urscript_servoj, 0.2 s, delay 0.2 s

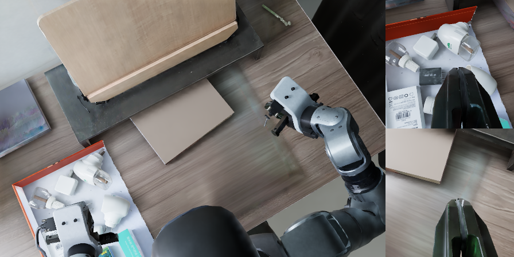R joints -5 -47 -32 -37 27 76 47, 248 -250 127, 64 30 -71, 40 -92 -2, 0. L joints 1 56 27 -49 -101 67 39, 231 176 123, 71 -21 -68, -26 -97 2, 0. Camera 90 13 975, 22 -11 -97, -46 -89 0
servoj([-0.0877, -0.8248, -0.5643, -0.6529, 0.4660, 1.3283, 0.8145]) # right
rq_move(255) # right
servoj([0.0228, 0.9801, 0.4706, -0.8537, -1.7582, 1.1649, 0.6854]) # left
rq_move(255) # left

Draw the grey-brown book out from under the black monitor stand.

servoj([-0.1753, -0.8293, -0.4606, -0.5929, 0.4731, 1.3301, 0.7426]) # right
servoj([-0.1263, 1.0092, 0.1953, -0.8152, -1.7753, 1.0445, 0.8593]) # left
